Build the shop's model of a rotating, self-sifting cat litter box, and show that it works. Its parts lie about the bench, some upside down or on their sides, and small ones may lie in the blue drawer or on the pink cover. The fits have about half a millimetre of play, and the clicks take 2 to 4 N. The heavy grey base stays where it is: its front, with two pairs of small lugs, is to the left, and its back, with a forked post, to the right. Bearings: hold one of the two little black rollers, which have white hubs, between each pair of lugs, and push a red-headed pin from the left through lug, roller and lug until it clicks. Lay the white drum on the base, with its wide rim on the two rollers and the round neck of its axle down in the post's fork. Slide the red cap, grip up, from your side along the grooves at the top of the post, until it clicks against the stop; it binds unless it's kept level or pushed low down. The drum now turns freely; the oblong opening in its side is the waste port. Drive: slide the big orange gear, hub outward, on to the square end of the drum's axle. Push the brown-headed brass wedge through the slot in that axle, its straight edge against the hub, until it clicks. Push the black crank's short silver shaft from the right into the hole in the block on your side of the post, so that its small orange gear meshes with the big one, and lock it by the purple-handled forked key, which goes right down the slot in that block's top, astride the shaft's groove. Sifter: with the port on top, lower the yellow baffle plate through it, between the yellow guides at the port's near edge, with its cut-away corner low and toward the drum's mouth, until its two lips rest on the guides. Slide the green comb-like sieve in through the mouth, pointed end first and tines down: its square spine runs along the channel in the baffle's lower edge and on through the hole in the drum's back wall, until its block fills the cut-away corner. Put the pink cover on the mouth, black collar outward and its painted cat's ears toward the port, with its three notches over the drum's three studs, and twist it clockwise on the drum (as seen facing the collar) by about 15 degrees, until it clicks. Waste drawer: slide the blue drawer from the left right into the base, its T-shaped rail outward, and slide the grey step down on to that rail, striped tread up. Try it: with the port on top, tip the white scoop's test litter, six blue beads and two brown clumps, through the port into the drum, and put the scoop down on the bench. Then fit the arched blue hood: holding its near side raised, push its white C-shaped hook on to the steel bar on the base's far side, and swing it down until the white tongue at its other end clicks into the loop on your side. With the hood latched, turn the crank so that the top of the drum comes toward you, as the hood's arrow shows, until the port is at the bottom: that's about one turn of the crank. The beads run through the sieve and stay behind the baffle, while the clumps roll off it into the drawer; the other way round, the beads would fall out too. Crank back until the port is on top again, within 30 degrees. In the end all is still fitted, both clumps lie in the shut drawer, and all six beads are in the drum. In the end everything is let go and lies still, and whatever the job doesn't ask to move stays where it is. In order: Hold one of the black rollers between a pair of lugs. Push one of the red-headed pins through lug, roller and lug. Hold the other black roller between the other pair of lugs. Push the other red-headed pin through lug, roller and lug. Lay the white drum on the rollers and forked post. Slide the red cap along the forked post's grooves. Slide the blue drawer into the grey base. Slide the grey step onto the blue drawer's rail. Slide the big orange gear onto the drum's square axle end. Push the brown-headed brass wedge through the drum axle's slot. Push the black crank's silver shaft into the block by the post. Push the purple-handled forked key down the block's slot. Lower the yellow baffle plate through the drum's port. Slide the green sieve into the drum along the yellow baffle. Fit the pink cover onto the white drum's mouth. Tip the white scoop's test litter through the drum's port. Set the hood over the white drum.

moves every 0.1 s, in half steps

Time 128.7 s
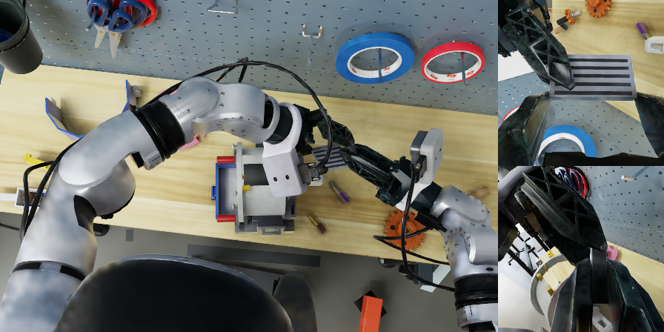C577 R534648292417509555552547571010e568624224 L533651292573568494432574503066e462612275

L501504494500500500460
L501504494498502500460
L501504496498502500460
L499504496
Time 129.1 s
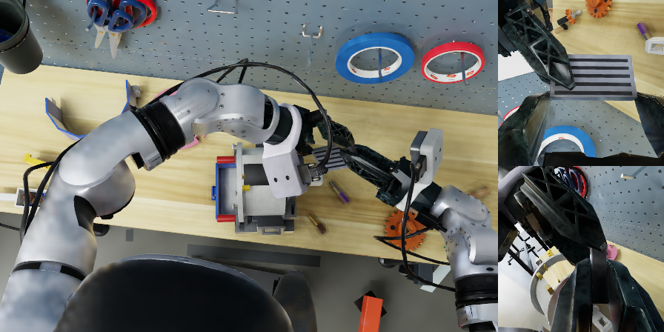C577 R534648292417509555552548571010e568624224 L533651292574567494433574503066e462612275

hold
hold
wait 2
R498500498500500500514
R498500500500500500511
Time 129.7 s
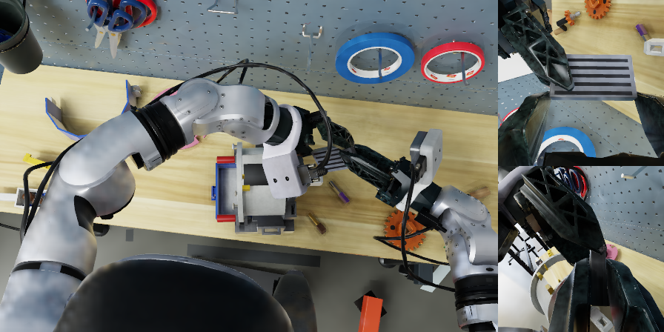C577 R534648292417509555552547571016e568624224 L533651291573568493432574504066e462612275

R498500500500500500508
L499498508
L499498508
L499498506
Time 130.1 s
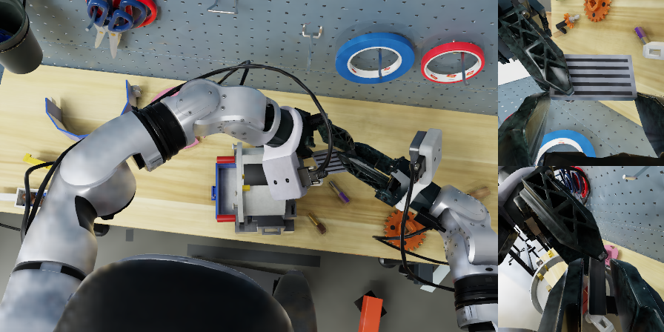C577 R533648292417509555552547571020e568624224 L533651291573568492432573504066e462612275

R511500492 L501498504
R520500487 L501498504
R526498484
R519496493
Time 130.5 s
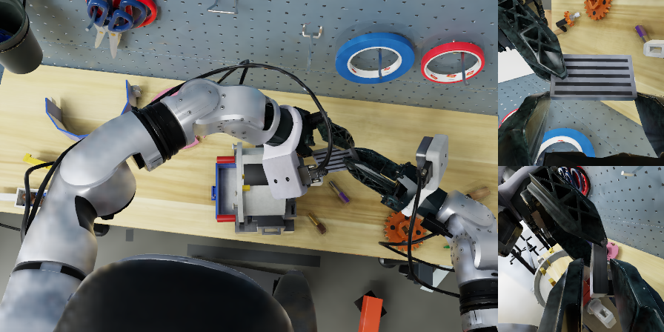C577 R536648290417509555552548571020e568623222 L533651292573568493432574503066e462612275

R517496493
R517496493
R519496491
R519496491
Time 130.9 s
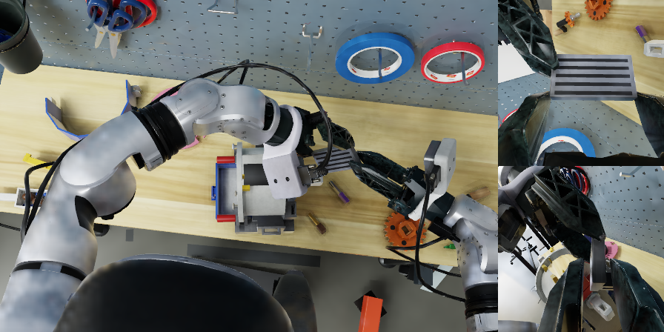C577 R538648289417509555552548571020e569623222 L533651292573568493432574503066e462612275

R519498491
R517498493
R512498498
R508498499
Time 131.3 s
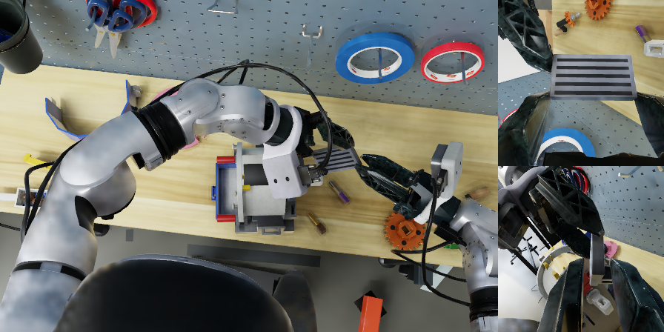C577 R539647288417508555552548571020e569622221 L533651292573568493432574503066e462612275

R506498499
R506498499
R504498499
hold
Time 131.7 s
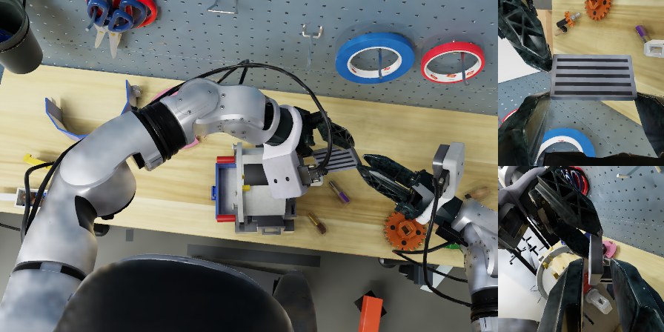C577 R540647288417509555552548571020e569622220 L533651292573568493432574503066e462612275

hold
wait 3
R509514494495516495532 L479484507488486498490
R518530489490534489532 L458470515475474498490
R531546481485558482518 L428446520454456493490
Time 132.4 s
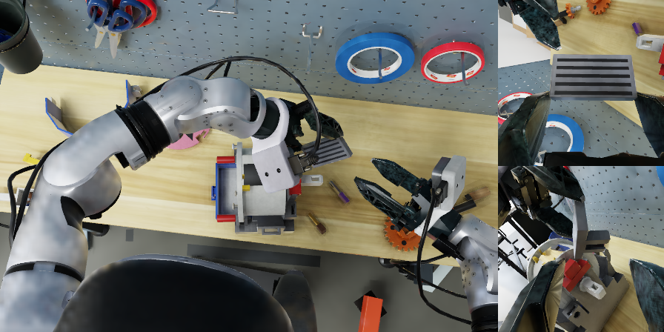C577 R543653285426517565564549559050e569621214 L527648295574567496433573489066e456612274

R539552479484574478500 L414432522440444494490
R543554479484582474500 L402440520432438493490
R545554480484584474500 L402454510430438491490
R547558476483584472500 L394490499430438493490
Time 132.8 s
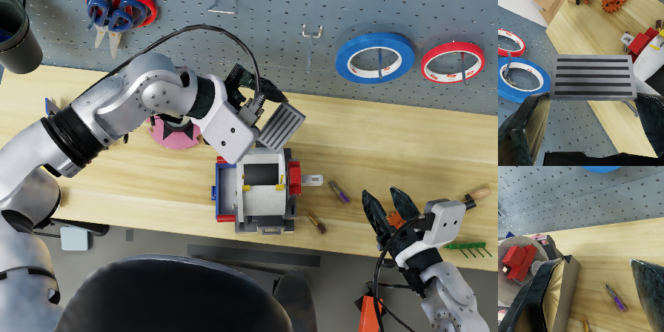C577 R551664280471535589590543513051e564622201 L509640299577564500449560439066e439611270

R546564470479582471500 L391514489428440495490
R543570463477582471500 L388538482429440497490
R542572459475582472500 L386548482429440499490
R539574455473582472500 L389566476435444498490
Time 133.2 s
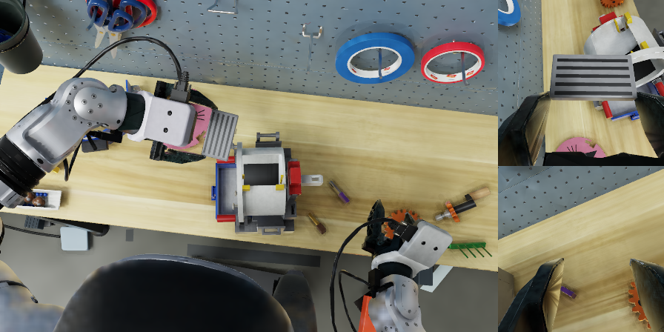C577 R561676275525548584588526459051e553631197 L488648296576565501480525405066e426612260

R541576453471580472500 L396580472439448498490
R535568454473570474500 L425606464459462499490
R529560455476562476500e429542540 L451620457478478500490
R517544465481542481500e447528533 L474620454492492501490
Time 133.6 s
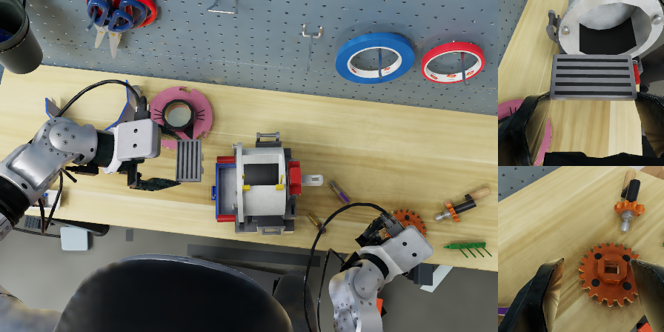C577 R568687268564552557563507423051e542639203 L477666290578563502502501400066e423616252

R510532474486528486500 L478616453497498505490
R502516486492512491500 L482586462499502506490
R491508495 L483564468499502506490
R488502500 L490544477497502507490
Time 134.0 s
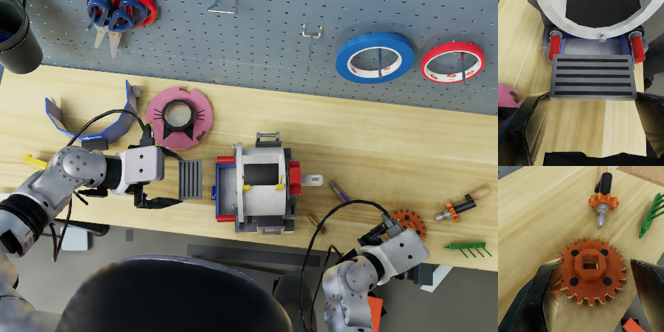C577 R571689265572550548555501416051e538641206 L476678286578563504503502400066e427623250

R484502503 L501534480497502505490
R482502503 L503530483497502505490
R482502503 L508526485497504505490
R486502502 L502520486497504505490
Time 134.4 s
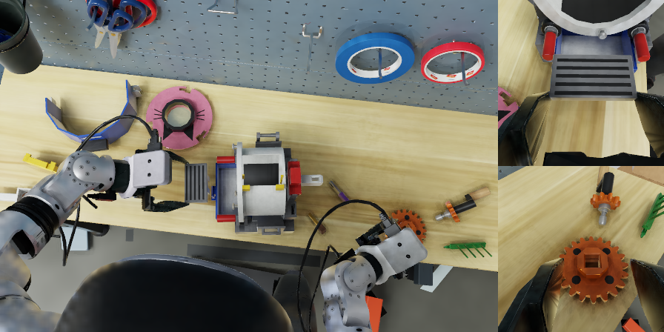C577 R569689266572550548556501417051e538641206 L478681286578563504503502400066e429626250

R490502502 L495516485497504505490
R494502501 L492512485497502505490
L493512485497502505490
L493510485497504505490
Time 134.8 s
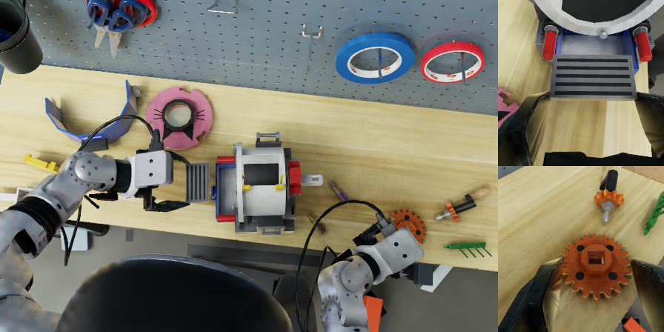C577 R568689266571550549556501417051e537641206 L478682286577563504504502400066e429626250

L493512483497504505490
L493510485
L494506491
L497502494
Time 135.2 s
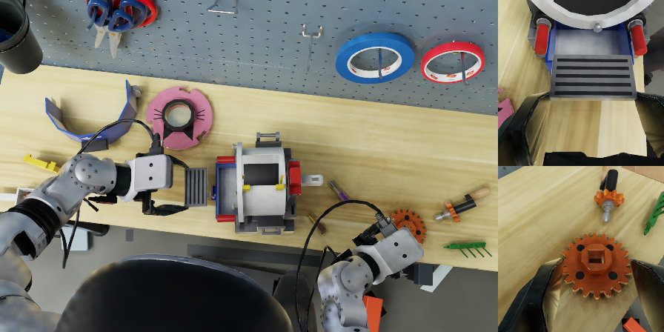C577 R568689266571551549556501417051e537641206 L477683284576564503502501400066e429626250

hold
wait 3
L506502501
L512504500
L514504502
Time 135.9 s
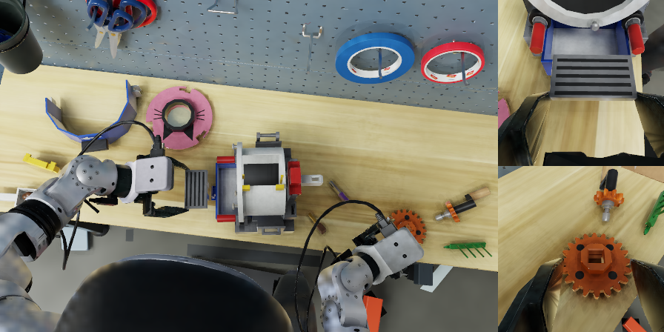C577 R568689266571551549556501417051e537641206 L478684284576565502502501400066e429626250

L517502503
L515498504
L514498502
L512498502
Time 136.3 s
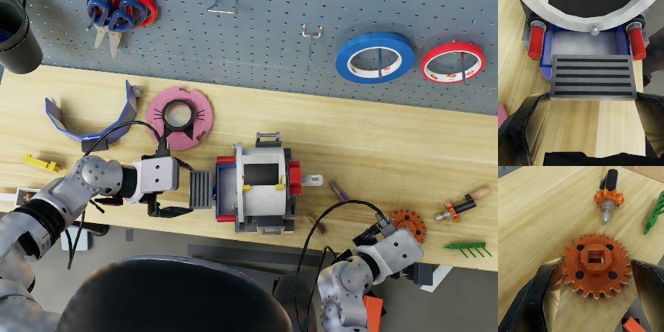C577 R568689266571551549556501417051e537641206 L479684284576565502502501400066e430626250

L511500502
L509502503
L509502505
L505502505
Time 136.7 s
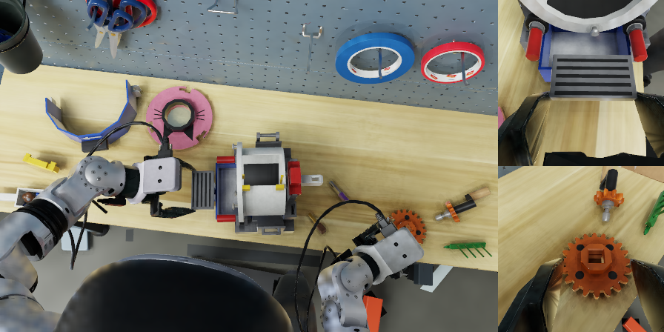C577 R568689266571551549556501417051e537641206 L480684284576565502502500400066e430627250

L505502503
L505504503
L505506503
L504510501
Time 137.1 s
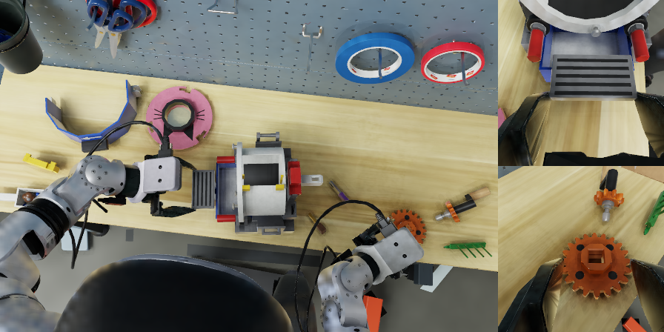C577 R568689266571551549556501417051e537641206 L480685284577564502501501400066e431627250

L504514501
L500500500500500500490
hold
hold
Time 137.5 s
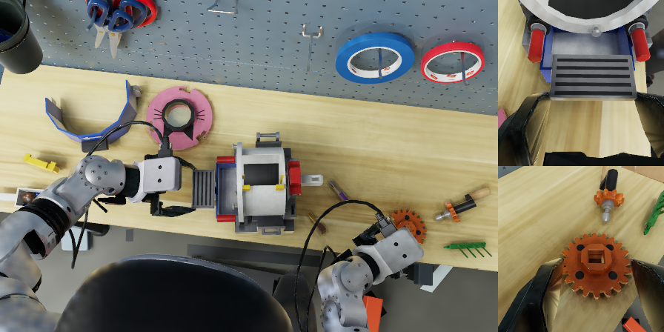C577 R568689266571551549556501417051e537641206 L480685284577564502501502400066e431627251

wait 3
L500500502
L501500504
L501500506
L501502506
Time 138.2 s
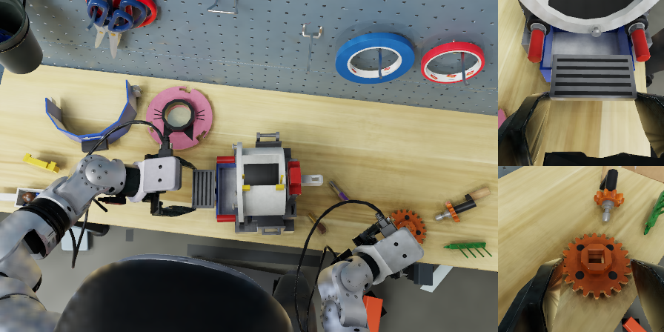C577 R568689266571551549556501417051e537641206 L481685284577564501501501400066e431627251

L501504504
L501506504
L503508504
L502512502
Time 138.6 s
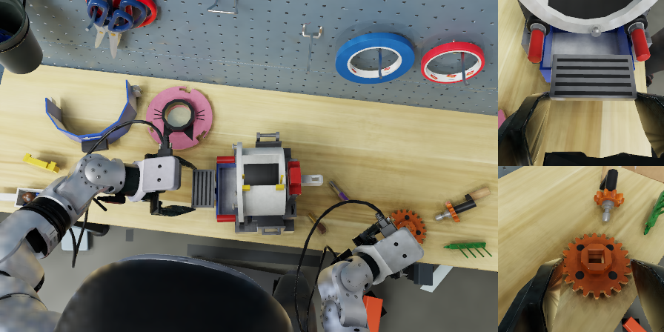C577 R568689266571551549556501417051e537641206 L480685284577564502501501400066e432628251

L500500500500500500490
L500500500500500500490
hold
hold
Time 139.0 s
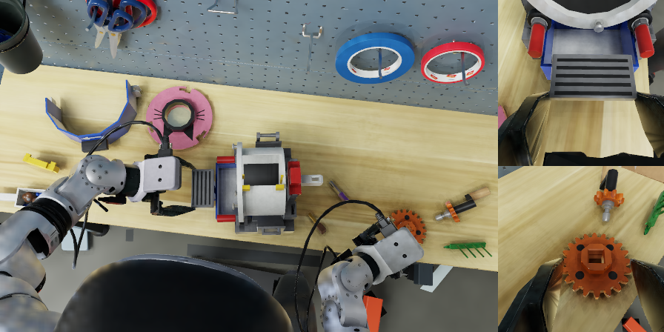C577 R568689266571551549556501417051e537641206 L480686284576565502502501400066e432628251

hold
hold
hold
hold
L502506502
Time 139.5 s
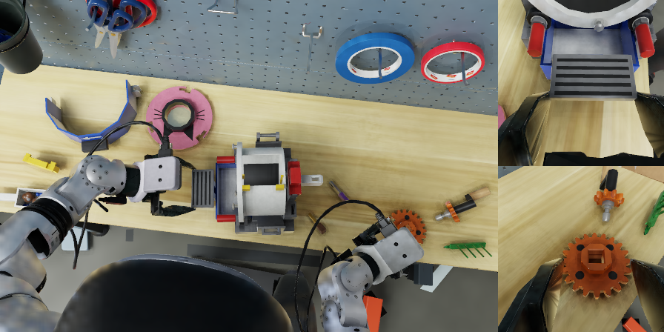C577 R568689266571551549556501417051e537641206 L480686284576565502502501400066e433628251

L502514502
L502520502
L500520502
L504514501
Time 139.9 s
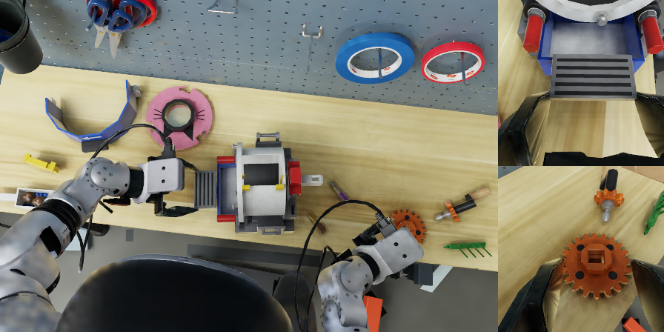C577 R568689266571551549556501417051e537641206 L481689285577564502502501400066e436630252

L508508501
L516504499500500502490
L522502500
L528498499
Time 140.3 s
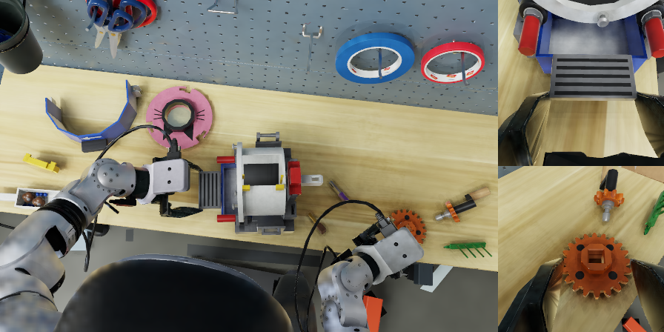C577 R568689266571551549556501417051e537641206 L483690285576565503503501400066e437631252

L526498500
L524498500
L523498502
L518496501
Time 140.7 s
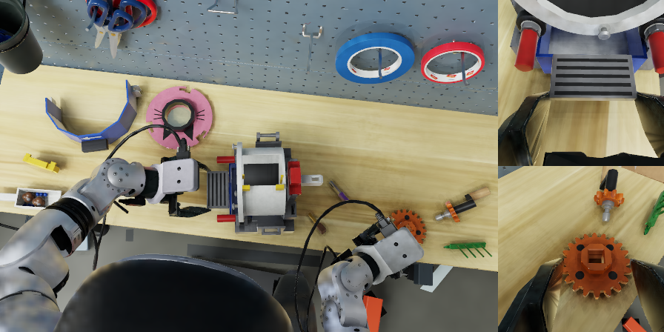C577 R568689266571551549556501417051e537641206 L487690285576565502503501400066e438631252

L518496501
L520496501
L518498501
L512498500
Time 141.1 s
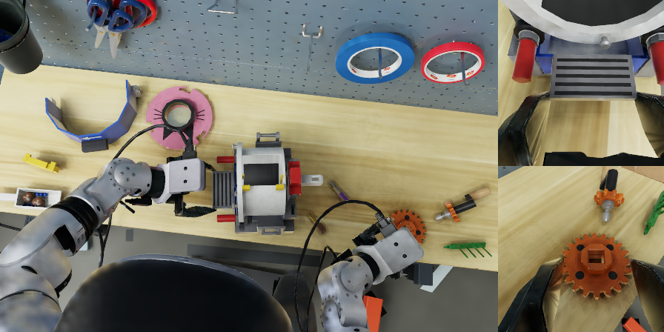C577 R568689266571551549556501417051e537641206 L489690285576565502503501400066e439631252

L508496501
L508496501
L508498501
L508496501
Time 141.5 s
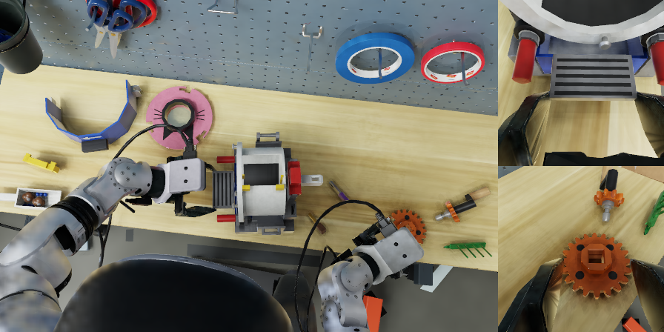C577 R568689266571551549556501417051e537642206 L489690285576565502502501400066e439631253

L508498499
L508498501
L508498501
R509510503 L504498501
R517520507498498500500 L502500502
R524530510 L502500502500500500514
R526536510 L502500502500500500514
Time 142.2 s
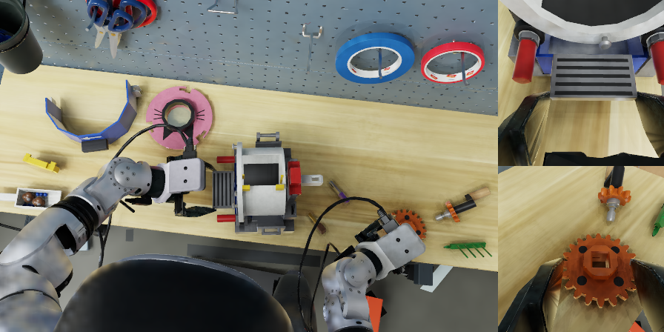C577 R571693268570551550558500418051e538642209 L489690285576565502502501400072e439631253

R523530504 L502498502500500500511
R516526499 L502498500
R510514496 L492492501
R506506497 L484484501
